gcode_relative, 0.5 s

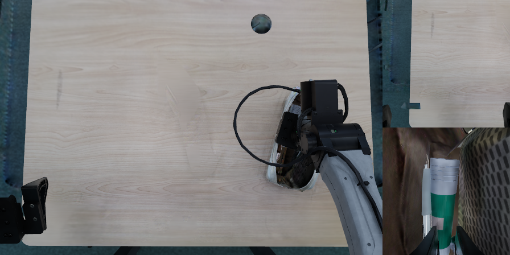R 372 -215 49, 16 -1 -99, -28 -96 -4, 17. L 269 274 312, 47 0 -88, 2 -100 1, 98. Camera 300 3 860, 10 1 -100, 0 -100 -1

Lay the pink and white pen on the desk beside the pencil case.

T1 G91 G1 X-15.1 Y8.2 Z1.6 A2.7 B2.4 C1.3 S16.2
